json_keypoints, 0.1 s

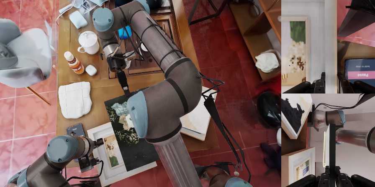R 419 27 175, -97 -22 -14, -15 1 99, 14. L 233 215 33, 2 -4 -100, -22 98 -4, 24. Camera 201 0 851, 30 -4 -95, -13 -99 0
{"right": {"points": [535.4, 52.9, 191.5, 422.0, 26.8, 157.9, 417.0, 27.2, 191.3]}, "left": {"points": [230.4, 218.7, 152.8, 228.2, 235.9, 32.0, 237.7, 193.1, 33.7]}}

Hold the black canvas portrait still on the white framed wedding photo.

{"right": {"points": [535.4, 52.9, 191.8, 421.0, 26.9, 164.7, 418.0, 27.1, 184.6]}, "left": {"points": [230.7, 218.7, 152.6, 231.1, 224.3, 32.3, 235.5, 204.7, 33.1]}}
